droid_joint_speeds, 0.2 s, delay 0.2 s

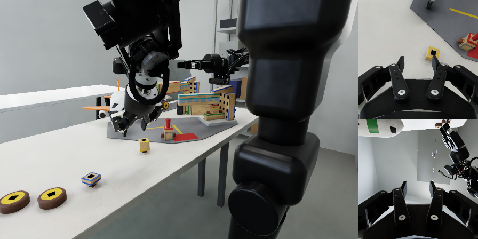R joints 40 -37 21 94 58 20 -22, 343 -3 268, 28 96 -4, -96 28 -1, 48. L joints -27 64 -15 -117 89 -3 28, 312 262 101, 59 -23 -77, -27 -96 9, 56. Camera -131 587 296, 62 -73 -29, -77 -64 0

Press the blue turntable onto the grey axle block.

[0.00, 0.00, 0.00, 0.00, 0.00, 0.00, 0.00, 0.45, 0.07, 0.16, -0.05, 0.00, -0.39, 0.11, 0.24, 0.34]
